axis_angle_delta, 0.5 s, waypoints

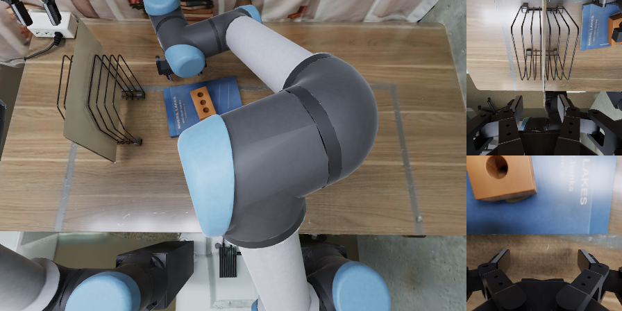R 613 132 32, 0 0 -100, -17 99 0, 85. L 535 346 364, -50 0 -87, 0 -100 0, 45. Camera 147 -4 756, 26 -1 -97, -4 -100 0

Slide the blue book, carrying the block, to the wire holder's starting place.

right position: -4.7 -0.1 -1.8; rotation: -0.01 -0.05 1.00 5.0; gripper: 8.5
left position: 0.0 0.0 0.0; gripper: 4.5
